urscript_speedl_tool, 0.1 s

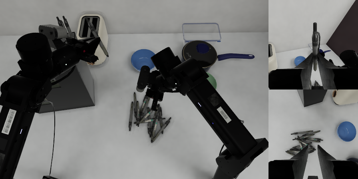R 44 681 335, -39 89 23, 25 -13 96, 21. L -115 469 388, 64 23 73, 75 -39 -54, 10. Camera 902, -1 90 44, 100 1 0

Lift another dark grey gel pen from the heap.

speedl(in_tool([-0.048, 0.046, 0.124, 0.23, -0.33, -0.53]), a=5) # right
rq_move(190) # right
speedl(in_tool([0.079, -0.109, -0.036, 0.02, 0.00, 0.33]), a=5) # left
rq_move(255) # left
